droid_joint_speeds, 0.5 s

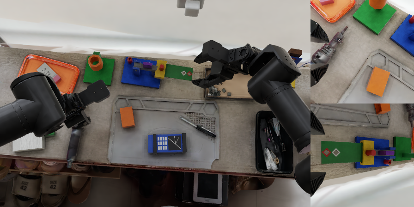R joints -51 -22 60 -54 -7 13 58, 553 -72 85, 8 60 -79, 99 -11 2, 65. L joints -79 63 -100 -115 63 65 0, 395 283 111, 19 -3 -98, -85 -51 -14, 39. Camera 155 48 1155, 26 1 -97, 4 -100 0

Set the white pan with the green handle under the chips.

[0.00, 0.00, 0.00, 0.00, 0.00, 0.00, 0.00, 0.30, -0.27, 0.10, -0.47, -0.10, -0.80, -0.04, -0.77, 0.57]
